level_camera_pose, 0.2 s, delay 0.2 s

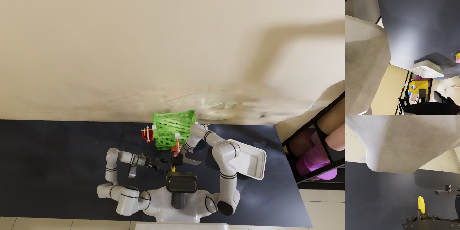R 2 1101 343, -42 85 -32, -90 -41 10, 5. L -49 1085 333, 92 39 -9, -4 33 94, 63. Camera 1422, -1 84 54, 100 1 0
R501775336458585468410459510005 L488771333592539491496533594063

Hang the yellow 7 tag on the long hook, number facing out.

R501775336458585468410459510000 L483765334591539491496532595064
